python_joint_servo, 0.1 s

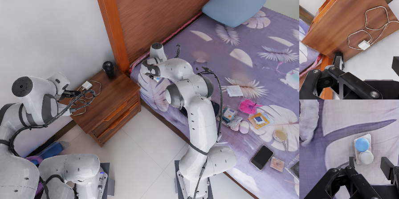R joints 13 47 3 -83 -3 135 -21, 721 -113 48, 9 2 -100, -60 80 -4, 52. L joints 3 -62 7 -161 3 126 6, 349 355 380, 46 0 -89, 2 100 1, 89. Camera -141 -49 1135, 51 -1 -86, -3 -100 -1
right.servo_j([0.224, 0.822, 0.049, -1.444, -0.057, 2.352, -0.370])
right.gripper.move(0.052)
left.servo_j([0.058, -1.080, 0.115, -2.805, 0.048, 2.201, 0.113])
left.gripper.move(0.089)

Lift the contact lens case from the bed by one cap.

right.servo_j([0.217, 0.816, 0.051, -1.477, -0.055, 2.382, -0.374])
